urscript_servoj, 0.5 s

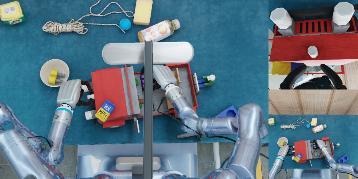R joints 50 -101 15 -85 -39 51 -17, 406 -24 65, -12 89 -43, 99 14 0, 57, tips -36 92 122, -52 135 137, -53 87 95, -55 85 65, -70 83 53. L joints -51 -79 12 -127 37 95 14, 329 176 150, 6 -79 -62, 100 6 2, 25, tips 20 100 114, 44 117 137, 38 76 82, 48 75 63, 62 70 51. Camera 49 14 1346, 25 0 -97, 0 -100 0
servoj([0.8683, -1.7690, 0.2634, -1.4817, -0.6829, 0.8816, -0.3012]) # right
rq_move(101) # right
set_thumb([-0.036, 0.092, 0.122]) # right
set_index([-0.052, 0.135, 0.137]) # right
set_middle([-0.053, 0.087, 0.095]) # right
set_ring([-0.055, 0.085, 0.065]) # right
set_little([-0.070, 0.083, 0.053]) # right
servoj([-0.8886, -1.3872, 0.2125, -2.2196, 0.6389, 1.6514, 0.2361]) # left
rq_move(188) # left
set_thumb([0.020, 0.100, 0.114]) # left
set_index([0.044, 0.117, 0.137]) # left
set_middle([0.038, 0.076, 0.082]) # left
set_ring([0.048, 0.075, 0.063]) # left
set_little([0.062, 0.070, 0.051]) # left

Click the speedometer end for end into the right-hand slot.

servoj([0.8165, -1.7302, 0.3108, -1.6699, -0.6186, 1.0434, -0.3319]) # right
rq_move(82) # right
set_thumb([-0.036, 0.093, 0.121]) # right
servoj([-0.9719, -1.1539, 0.4088, -2.0533, 1.0702, 1.3678, 0.0284]) # left
rq_move(171) # left
set_thumb([0.020, 0.101, 0.113]) # left
set_index([0.044, 0.116, 0.137]) # left
